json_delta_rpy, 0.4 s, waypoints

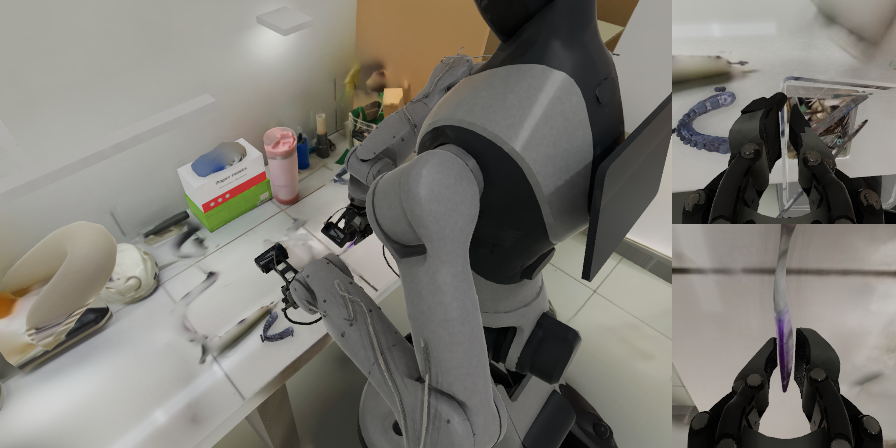R 279 65 37, 0 16 -99, 100 0 0, 14. L 248 298 63, 53 -11 -84, -4 -99 10, 2. Camera -205 595 893, 49 -46 -74, -69 -72 0

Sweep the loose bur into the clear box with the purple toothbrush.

{"right": {"position": {"x": 2.7, "y": -4.8, "z": -12.9}, "rotation": {"roll": -0.2, "pitch": 0.1, "yaw": 0.0}, "grip": 0.00}, "left": {"position": {"x": 12.9, "y": -3.0, "z": -8.3}, "rotation": {"roll": 0.3, "pitch": -0.3, "yaw": -0.5}, "grip": 0.00}}
